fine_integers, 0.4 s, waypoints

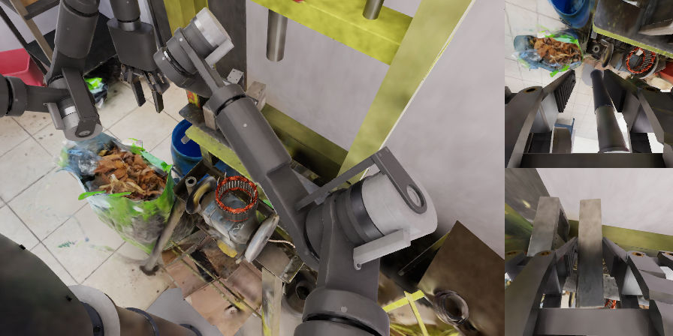R 594 94 1069, 60 8 -80, 15 -99 1, 33. L 436 257 1092, -13 -4 -99, 27 -96 0, 43. Camera 181 -251 1654, 41 31 -86, 62 -79 0
59390,9365,106878,-29370,-2333,-9827,3309,43632,25656,109242,30842,4170,-2132,4270

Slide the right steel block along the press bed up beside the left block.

59526,9732,107316,-29306,-2332,-9891,0,43635,25659,109242,30843,4162,-2130,4518
